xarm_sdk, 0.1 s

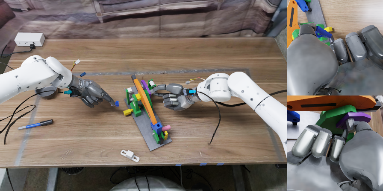R 587 -34 111, 20 98 -7, 4 6 100, 15, tips -39 -149 233, -39 -176 234, -14 -141 137, 7 -140 130, 21 -146 122. L 531 145 104, -58 -67 -46, 46 19 -87, 39, tips -62 147 220, -63 197 221, -25 149 131, -6 151 126, 10 156 118. Camera 37 28 877, 57 -1 -82, -3 -100 0
right.set_servo_cartesian([587.3, -33.5, 110.7, 93.8, -1.8, 168.2])
right.set_gripper_position(139)
right.move_thumb(-39.0, -148.9, 233.4)
right.move_index(-38.6, -176.0, 234.0)
right.move_middle(-13.6, -141.1, 136.8)
right.move_ring(7.0, -139.8, 130.2)
right.move_little(20.8, -146.3, 122.0)
left.set_servo_cartesian([531.5, 145.0, 104.5, -118.0, 11.6, 133.1])
left.set_gripper_position(348)
left.move_thumb(-61.8, 146.7, 220.1)
left.move_index(-62.8, 197.1, 220.8)
left.move_middle(-24.9, 149.4, 130.6)
left.move_ring(-5.8, 150.9, 125.7)
left.move_little(10.2, 155.9, 118.1)

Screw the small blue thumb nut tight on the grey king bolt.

right.set_servo_cartesian([587.3, -33.6, 110.6, 93.7, -1.8, 168.1])
right.set_gripper_position(0)
right.move_thumb(-39.3, -148.3, 233.7)
right.move_index(-38.3, -175.4, 233.8)
right.move_middle(-13.6, -141.1, 136.7)
right.move_ring(7.0, -139.8, 130.1)
right.move_little(20.8, -146.2, 122.1)
left.set_servo_cartesian([528.5, 139.0, 107.4, -111.5, 10.7, 140.9])
left.set_gripper_position(0)
left.move_thumb(-61.8, 146.6, 220.1)
